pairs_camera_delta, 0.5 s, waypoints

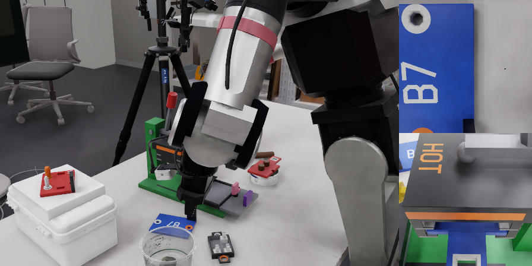R -2 -7 1165, -44 80 -40, -84 -21 50, 40. L -17 182 961, -17 89 43, 28 -38 88, 23. Camera 590, 0 -92 -39

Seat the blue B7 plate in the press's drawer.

R: position x=+0 y=+0 z=+0 grip=+1 | L: position x=-2 y=+18 z=+11 rotation rx=+0.1 ry=+0.1 rz=+0.1 grip=-4
